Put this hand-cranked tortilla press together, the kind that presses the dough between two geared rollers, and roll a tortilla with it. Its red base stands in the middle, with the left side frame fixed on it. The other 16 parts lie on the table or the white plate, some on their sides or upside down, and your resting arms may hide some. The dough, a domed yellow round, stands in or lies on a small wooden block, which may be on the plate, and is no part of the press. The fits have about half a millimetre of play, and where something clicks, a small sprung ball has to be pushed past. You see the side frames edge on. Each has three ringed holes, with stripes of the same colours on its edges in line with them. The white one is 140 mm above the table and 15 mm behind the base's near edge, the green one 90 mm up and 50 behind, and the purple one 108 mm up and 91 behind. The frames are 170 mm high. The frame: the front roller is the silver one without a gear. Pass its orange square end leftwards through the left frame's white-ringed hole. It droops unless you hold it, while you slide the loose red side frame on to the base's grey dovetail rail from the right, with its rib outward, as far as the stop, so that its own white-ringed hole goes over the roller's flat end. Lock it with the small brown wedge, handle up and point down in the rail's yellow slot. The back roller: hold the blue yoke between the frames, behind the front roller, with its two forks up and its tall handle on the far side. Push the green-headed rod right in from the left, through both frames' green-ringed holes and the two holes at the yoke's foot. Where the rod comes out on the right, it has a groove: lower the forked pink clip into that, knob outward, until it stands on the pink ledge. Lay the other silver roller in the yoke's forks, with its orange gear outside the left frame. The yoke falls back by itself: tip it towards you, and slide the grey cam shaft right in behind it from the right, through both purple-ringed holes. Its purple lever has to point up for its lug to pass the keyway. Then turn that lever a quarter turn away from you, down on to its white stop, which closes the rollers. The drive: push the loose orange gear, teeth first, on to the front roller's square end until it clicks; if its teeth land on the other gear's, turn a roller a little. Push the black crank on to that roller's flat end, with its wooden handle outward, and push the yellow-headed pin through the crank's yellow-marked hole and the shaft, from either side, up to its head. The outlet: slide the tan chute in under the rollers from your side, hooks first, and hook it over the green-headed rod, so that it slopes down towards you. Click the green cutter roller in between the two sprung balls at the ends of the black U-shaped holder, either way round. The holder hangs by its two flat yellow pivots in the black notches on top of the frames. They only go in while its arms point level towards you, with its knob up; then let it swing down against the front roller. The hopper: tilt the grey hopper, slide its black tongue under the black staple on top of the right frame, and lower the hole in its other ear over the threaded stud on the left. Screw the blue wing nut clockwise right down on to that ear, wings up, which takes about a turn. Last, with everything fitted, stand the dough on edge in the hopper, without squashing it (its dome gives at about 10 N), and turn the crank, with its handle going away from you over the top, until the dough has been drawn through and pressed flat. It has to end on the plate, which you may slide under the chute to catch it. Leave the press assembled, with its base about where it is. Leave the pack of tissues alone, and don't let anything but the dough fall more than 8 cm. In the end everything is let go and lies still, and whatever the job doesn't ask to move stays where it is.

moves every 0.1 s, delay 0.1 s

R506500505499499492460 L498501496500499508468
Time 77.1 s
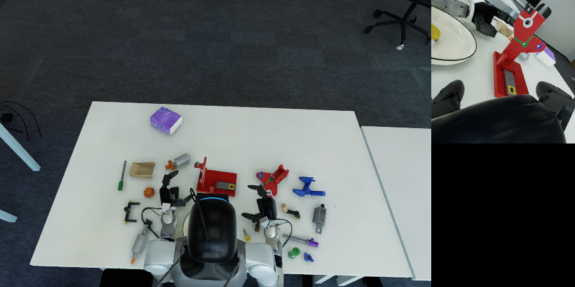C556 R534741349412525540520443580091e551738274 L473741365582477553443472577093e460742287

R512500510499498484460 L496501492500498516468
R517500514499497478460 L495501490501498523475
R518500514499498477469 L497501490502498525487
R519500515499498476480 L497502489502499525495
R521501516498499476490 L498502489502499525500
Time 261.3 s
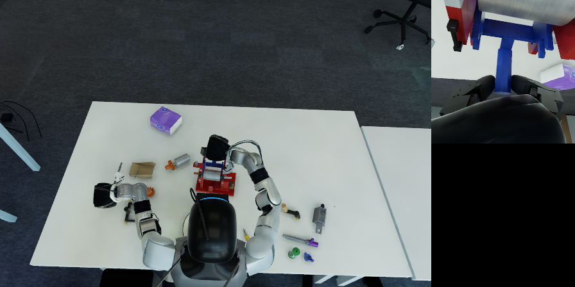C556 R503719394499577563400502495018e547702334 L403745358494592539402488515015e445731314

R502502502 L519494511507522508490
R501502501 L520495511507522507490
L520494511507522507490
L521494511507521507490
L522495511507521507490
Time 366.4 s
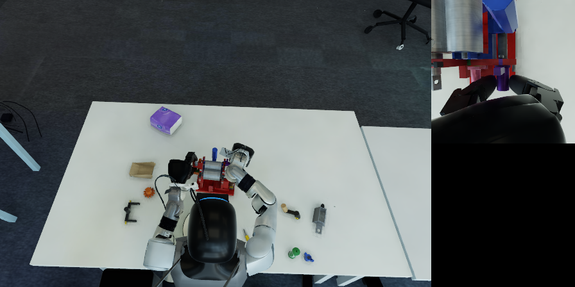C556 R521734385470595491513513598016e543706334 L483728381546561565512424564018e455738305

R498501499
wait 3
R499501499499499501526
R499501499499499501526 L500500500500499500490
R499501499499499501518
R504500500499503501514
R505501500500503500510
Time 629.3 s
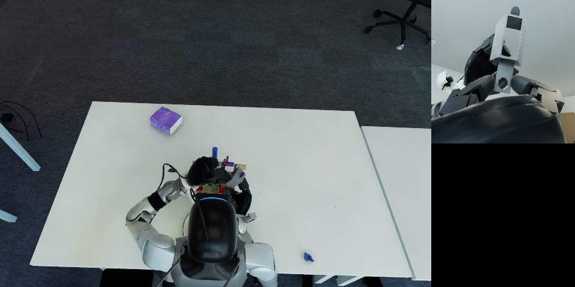C556 R514703347444423532558492581021e545741281 L512694348595529506530405489023e439717324

L506502500
L504501500
hold
hold
hold
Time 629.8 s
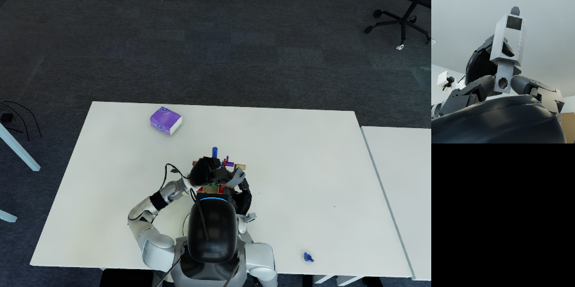C556 R514703347444423532558492581021e545741281 L514694348595530506530405489023e440717324

hold
hold
hold
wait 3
L500500499500500500479
L500500500500500500479
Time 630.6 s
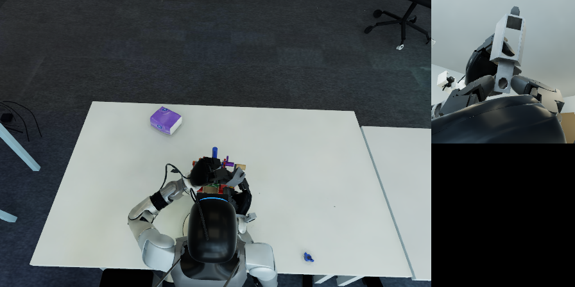C556 R514703347444423532558492581021e545741281 L514694348595530506530405489015e440717324

L500500500500500500487
hold
hold
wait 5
R500501500500500500525
R500500500500500500525
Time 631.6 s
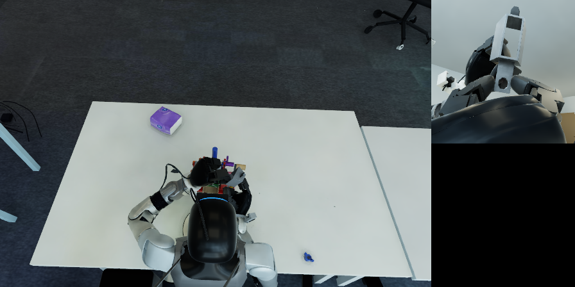C556 R514703347444423532558492581021e545741281 L514694348595530506530405489002e440717324

R500501500500500500521
R500500500500500500513
R500500500500500500509
R500500500500500500507
R500500500500500500506
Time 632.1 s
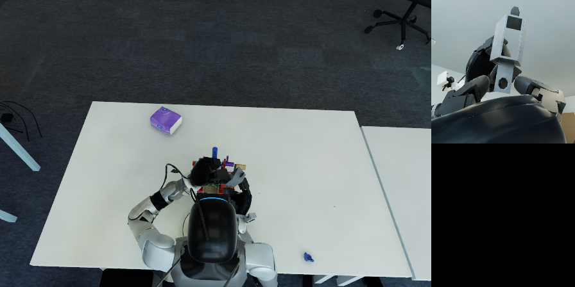C556 R514703347444423532558492581035e545741281 L514694348595530506530405489002e440717324

R500500500500500500505
R500500500500500500505
R500500500500500500505
R500500500500500500505
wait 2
R503504499
R505508497
R509512496
R509513495
R507510497
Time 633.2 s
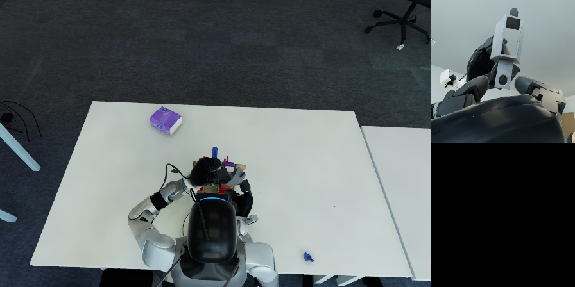C556 R517707346445423533558493581036e546740278 L514694348595530506530405489002e440717324

R506508497
R506508497
R506508497
R505508497
R505508497
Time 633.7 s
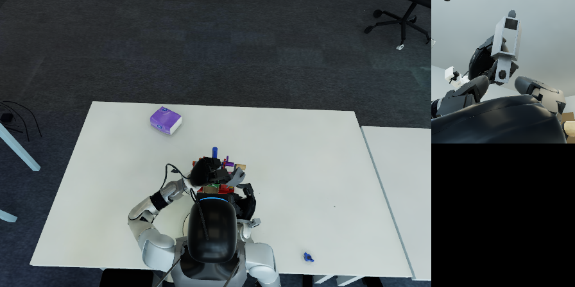C556 R519710344446423533558493581036e548739275 L514694348595530506530405489002e440717324

R505508497
R504506498
R502504499
R501502500
R501502500
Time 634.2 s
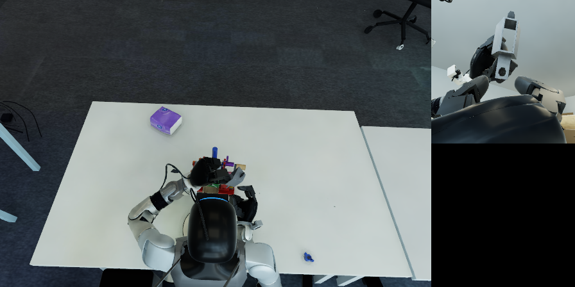C556 R520712344446423533559493581036e548739274 L514694348595530506530405489002e440717324

hold
hold
hold
hold
hold
hold
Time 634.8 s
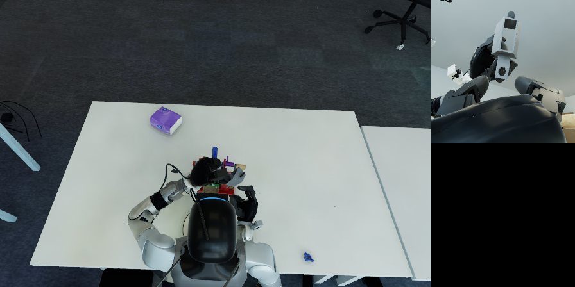C556 R521712343444423532558491581036e550738274 L514694348595531507532406489002e439715325

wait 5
R505502497504499493510 L495500503500498508500
R510505494508498486510 L490500507500497516500
R515507493511499481509 L484496508499496521500
R517507493512499480507 L481493506498497521500
R519507493511500480506 L478492504498498521500
R520507493511501479505 L477491504499499521500
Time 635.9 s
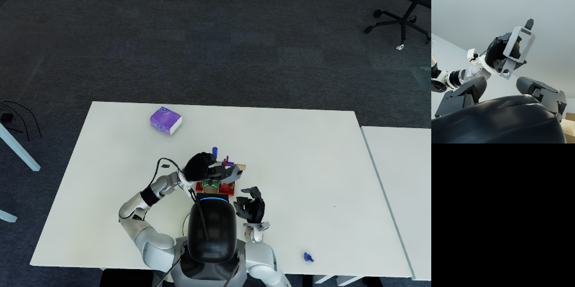C556 R526715340423440519548464580041e557734273 L506693351579560512561421490002e433706324

R522507493511502479505 L477493506499499521500
R522507493511502479500 L476495508500498522500
R523508493510503479500 L476499511500499522500
R524509493510504478500 L476501513501499521500
R525511492510505477500 L478507516501499521500
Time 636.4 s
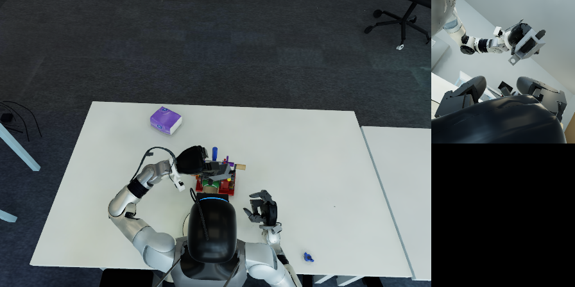C556 R534719337409461515537443573042e563730273 L497691354557581515582444487002e431696325

R525512492509505476500 L479510518503499522500
R526513491508506476500 L482512521504499522500
R527514491508507476500 L484515523505499522500
R527516491507509477500 L487517526507498522500
R528517491506510476500 L489519527508498522500
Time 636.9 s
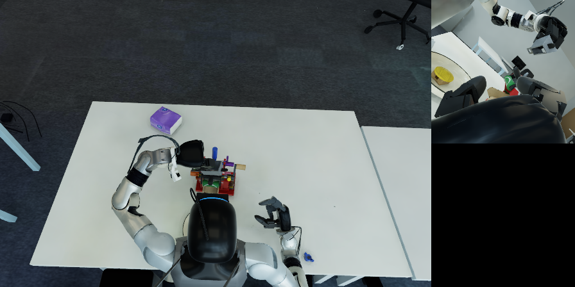C556 R544725332402492519518426564042e565727271 L491696362529593523595475483002e435690328

R528519489504511477500 L493519527509497521500
R529520489502512477500 L495519527510497521500
R530520488501514478500 L497518525512497520500
R530521487500516479500 L498516523514497519500
R531520485498518481500 L499517518515496518500
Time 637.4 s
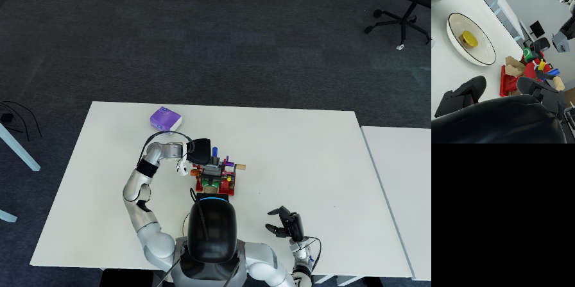C556 R555736326410526536502422562042e563726267 L490704373497591542598511483002e442688333

R531520485497519482500 L499517514516495518500
R531518484494519483500 L500510508511497511500
R532516484494520484500 L500504504505498505500
R532514483492521486500e483503485 L499500502
R532513483491522488500
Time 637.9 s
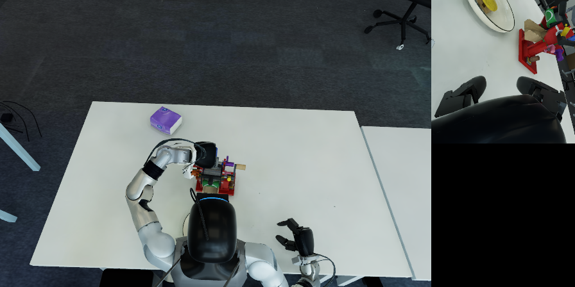C556 R565743319428546552502427568042e558728262 L490707375486584552596524487002e444689334

R531510481489522489500
R529507481488521490500 L499500502
R528504482487521492500
R528502483487521493500
R527500483487521494500
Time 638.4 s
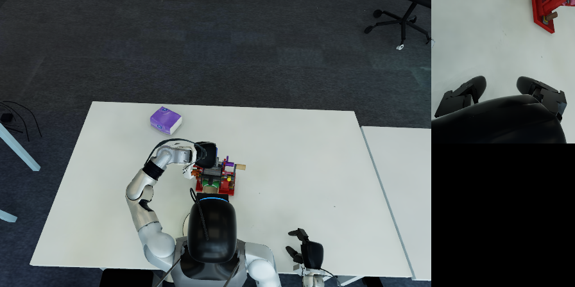C556 R575748311450565558515441579042e550727255 L490708375485584552596524487002e444689334

R527499483487521495500
R525497484486521496500
R524496484485521496500
R522495484484520497500
R522495484483520497500
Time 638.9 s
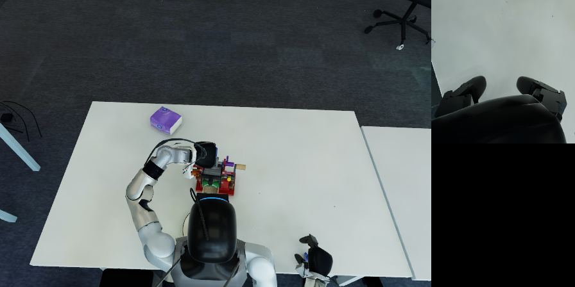C556 R583749305469579553536458583042e544724250 L490708376485584552596524488002e444689334

R521495485483520498500
R519495486483519498500
R515495489488514498500
R513496489488513498500
R512497489487514498500
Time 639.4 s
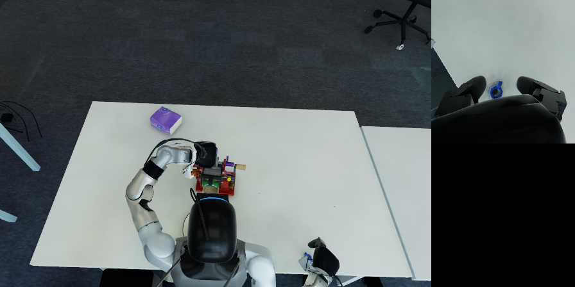C556 R588748302478588541553475581042e542723248 L490708376485584552596524488002e444689334

R511497489488513498500
R511498489486514498500
R511500490484515499500
R509501492481517498500
R508502493480517498500
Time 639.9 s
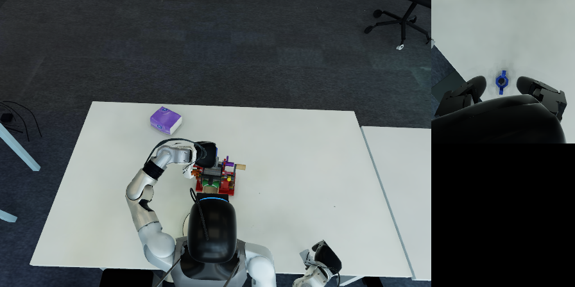C556 R590749299483595524567493574042e543723249 L490708376485584552596524488002e444689334

R507501493486513497500
R506499493493508498500
R505498494497504498500
R505497495499502498500
R505497496499501497500
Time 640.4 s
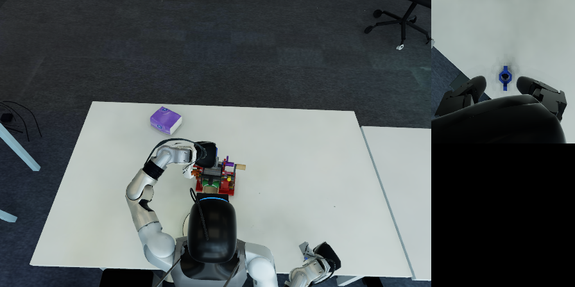C556 R590750298484598515574502567042e546725251 L490708376485584552596524488002e444689334

R505497496499501497500
R505497496499502497500
R505497496499502497500
R505497496499502497500
R505497496499502497500
R505497496499502498500
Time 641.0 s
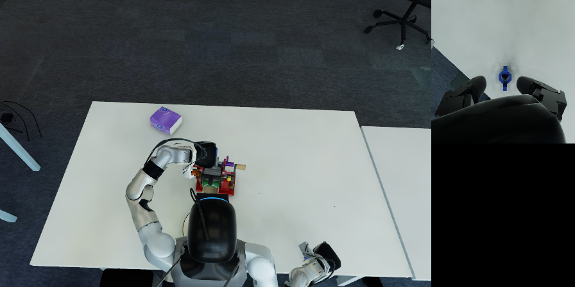C556 R590750298484598514574502568042e546725251 L490708376485584552596524488002e444689334

R505497496
R505497496
R505496496500501497500 L500502500
R505496496500501497500 L501504500500499499500
R504497497 L501506500
R503498497 L501508500499498499500
R503498497 L501506500
